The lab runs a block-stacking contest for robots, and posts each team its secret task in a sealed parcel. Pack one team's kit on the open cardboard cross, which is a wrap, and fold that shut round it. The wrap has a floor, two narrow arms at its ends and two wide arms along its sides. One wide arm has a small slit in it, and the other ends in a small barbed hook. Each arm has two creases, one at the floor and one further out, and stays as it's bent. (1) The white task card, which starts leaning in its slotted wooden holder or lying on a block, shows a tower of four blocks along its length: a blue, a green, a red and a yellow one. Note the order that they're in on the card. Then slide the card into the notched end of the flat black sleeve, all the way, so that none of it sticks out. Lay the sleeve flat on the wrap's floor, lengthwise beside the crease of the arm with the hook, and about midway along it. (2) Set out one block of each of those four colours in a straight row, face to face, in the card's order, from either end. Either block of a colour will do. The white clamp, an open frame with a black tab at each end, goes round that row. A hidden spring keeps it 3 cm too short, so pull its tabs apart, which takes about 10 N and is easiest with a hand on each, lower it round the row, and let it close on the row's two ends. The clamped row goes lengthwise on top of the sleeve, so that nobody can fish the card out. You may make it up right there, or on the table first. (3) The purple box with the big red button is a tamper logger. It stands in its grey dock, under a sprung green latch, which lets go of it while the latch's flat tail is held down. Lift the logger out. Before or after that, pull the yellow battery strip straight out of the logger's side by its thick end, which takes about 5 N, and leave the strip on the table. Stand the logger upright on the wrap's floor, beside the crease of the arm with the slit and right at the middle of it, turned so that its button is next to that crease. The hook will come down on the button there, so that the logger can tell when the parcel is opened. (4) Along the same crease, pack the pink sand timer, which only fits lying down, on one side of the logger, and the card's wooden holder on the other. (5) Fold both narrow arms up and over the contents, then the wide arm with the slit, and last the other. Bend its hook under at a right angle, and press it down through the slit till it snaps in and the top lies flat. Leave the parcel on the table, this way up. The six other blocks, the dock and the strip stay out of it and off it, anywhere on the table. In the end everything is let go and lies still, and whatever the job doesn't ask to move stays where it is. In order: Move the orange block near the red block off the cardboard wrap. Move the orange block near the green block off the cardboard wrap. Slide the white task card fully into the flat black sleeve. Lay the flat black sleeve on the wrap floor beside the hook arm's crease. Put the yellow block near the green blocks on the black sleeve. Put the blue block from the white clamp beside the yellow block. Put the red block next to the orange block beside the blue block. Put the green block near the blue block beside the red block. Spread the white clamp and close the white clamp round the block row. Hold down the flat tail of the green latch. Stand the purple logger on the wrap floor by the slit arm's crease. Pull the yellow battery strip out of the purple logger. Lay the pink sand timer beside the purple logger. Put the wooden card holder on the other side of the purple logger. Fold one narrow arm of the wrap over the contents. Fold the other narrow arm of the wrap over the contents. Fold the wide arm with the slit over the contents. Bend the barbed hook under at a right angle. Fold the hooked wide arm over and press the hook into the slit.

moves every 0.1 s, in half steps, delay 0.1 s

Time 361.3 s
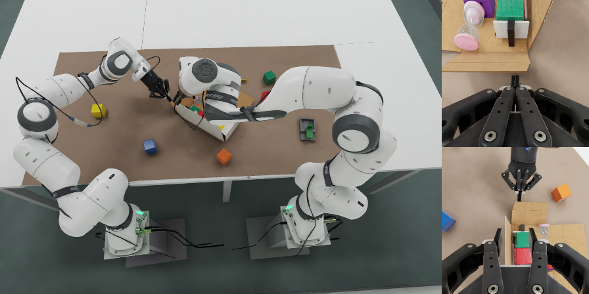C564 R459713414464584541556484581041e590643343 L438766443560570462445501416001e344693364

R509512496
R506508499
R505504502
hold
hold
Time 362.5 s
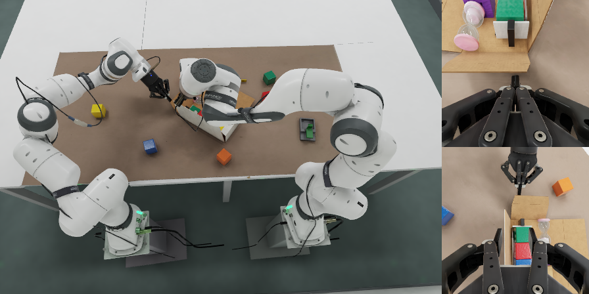C564 R462715414468586539557484581041e589642341 L439766442560570461445501416001e344693364

R566490552480558478500 L554460464
R571484557477568476460 L557454463
R572478556475572477460 L557454458
R572482551469572482461 L557462454
R572496551462572486476 L556470452498496505500
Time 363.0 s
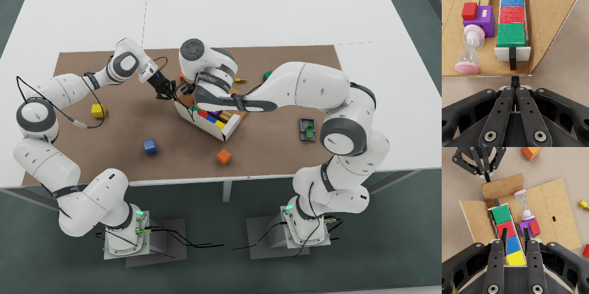C564 R477714423495594534580483558018e584644343 L449761437560570460443502418001e344691364

R570514555456572493490 L553476454498496505500
R566526557451572495500 L548480454497496504500
R562534558451572500500 L544492458496496504500
R560534557450574503500 L542502459496496504500
R560532557451574504500 L530504467496496504500
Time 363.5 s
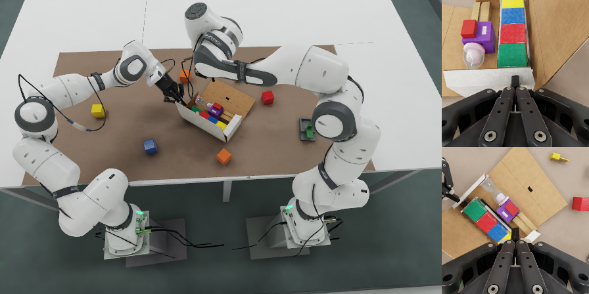C564 R494711432511599510597487521000e582650356 L459759431559571462443503418001e345689364

R561530555452574506500 L521502474495496503500
R561530555453574508500 L510502479496498504500
R561530555453574510500 L506504481494498505500
R562540554456572511500 L498478487494498505500
R563550556458570514500 L488452495494498505500
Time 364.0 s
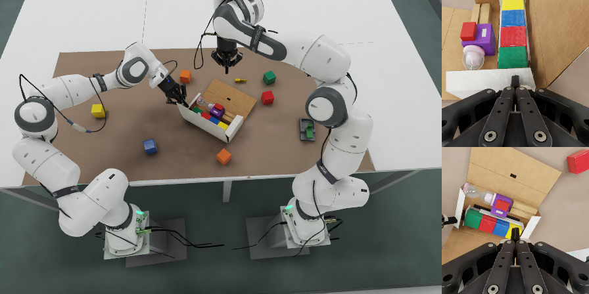C564 R508711443501598480598494479000e585658369 L461759429560570462444503417001e345688363

R562574552461568515500 L468418507495496503500
R562592548461566517500 L444390521495496503500
R555622544466562517500 L397382544494488501500
R553648539470558515500 L365386560492482497500
R550674529471554514500 L353408546489470492500
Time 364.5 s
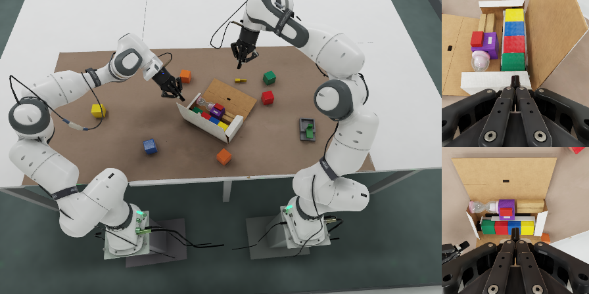C564 R522719454475590465582501443000e597664376 L455747432561570463446503416001e343685359

R546688522473552513500 L356426525486462485500
R544696516474550515500 L400448469485454478500
R542698513475548517500 L442466419485448474500
R541696511478546518500 L514480375488452475500
R538694510478544520500 L564486345490460476500
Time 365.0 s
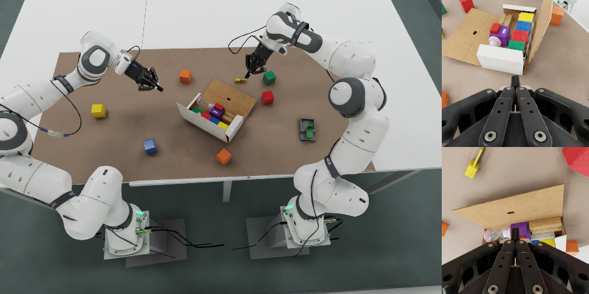C564 R533747463452581468559503420000e611668378 L434737435575563478470502405001e332682343

R522668500482532513500 L570506371493474481500
R505644488487518509500 L557520412495484485500
R488600481489506505500 L531512458496490488500
R478566478492500502500 L514496488495494489500
R479544477493496499500 L504484503496496491500
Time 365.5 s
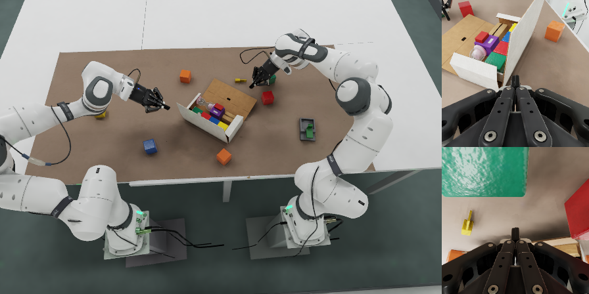C564 R539769467439575473543503410000e620675381 L443742415581558487483501401001e324681326

R481536476495496498500 L499480507496496493500
R481536476495496498500 L497480508496496493500
R481536476495496498500 L497480508496496493500
R483534479495496498500 L497480508498496492500
R489528487 L496482506499498494500
